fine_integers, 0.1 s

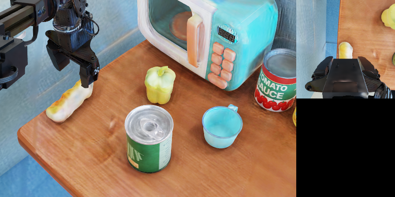R 333 204 71, 0 1 -100, 6 -100 -1, 48. Camera 40 -208 589, 48 42 -77, 66 -75 0
33275,20442,7083,-31286,-964,-9,4800

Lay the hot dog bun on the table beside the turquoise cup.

33593,20707,6003,-31388,-1218,50,4800
